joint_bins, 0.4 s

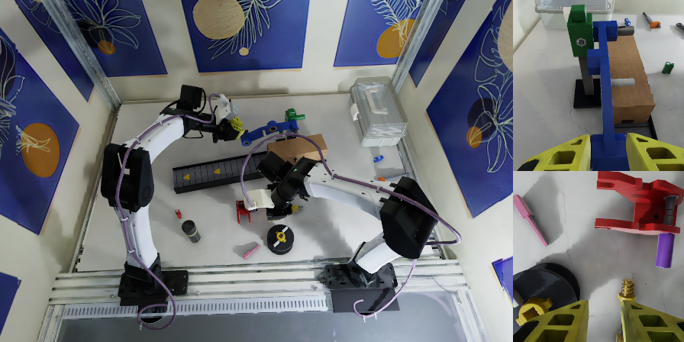R joints 50 85 59 -47 -11 -48, 180 -46 109, 2 34 -94, 99 14 8, 20. L joints -16 115 92 -25 53 44, 439 33 191, 15 -88 -45, -99 -17 0, 22. Camera -196 -23 941, 53 1 -85, -3 -100 -3

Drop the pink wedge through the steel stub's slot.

152 138 130 128 129 116 53 128 128 129 127 128 128 57
